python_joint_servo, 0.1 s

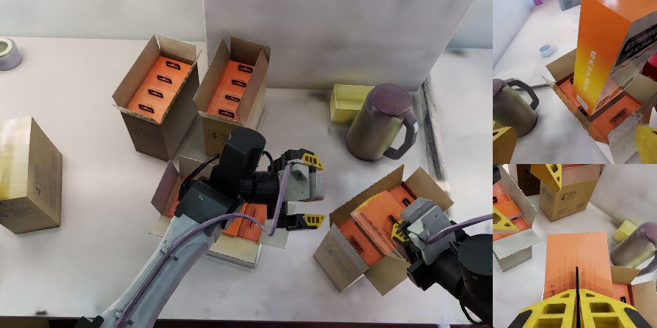R joints 51 66 98 -68 22 -6, 218 -139 420, 76 36 -54, 57 -77 29, 1. L joints -31 92 93 -31 49 39, 305 -20 369, 10 -94 -32, -96 -1 -26, 84. Camera -1 129 1022, 48 -3 -87, 0 -100 3
right.servo_j([0.889, 1.144, 1.705, -1.179, 0.380, -0.098])
right.gripper.move(0.001)
left.servo_j([-0.547, 1.603, 1.628, -0.538, 0.854, 0.686])
left.gripper.move(0.084)

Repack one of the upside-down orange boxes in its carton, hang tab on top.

right.servo_j([0.888, 1.118, 1.632, -1.119, 0.418, -0.093])
right.gripper.move(0.000)
left.servo_j([-0.546, 1.614, 1.632, -0.535, 0.859, 0.690])
